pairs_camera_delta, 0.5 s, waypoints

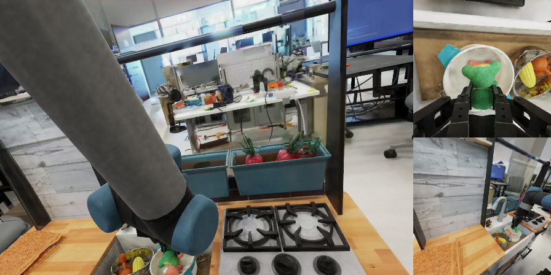R -96 300 546, -2 91 41, -99 -6 10, 24. Camera 625, -21 -90 -38

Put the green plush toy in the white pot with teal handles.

position x=+7 y=+26 z=+14 rotation rx=-1.8 ry=-7.7 rz=-3.2 grip=-19
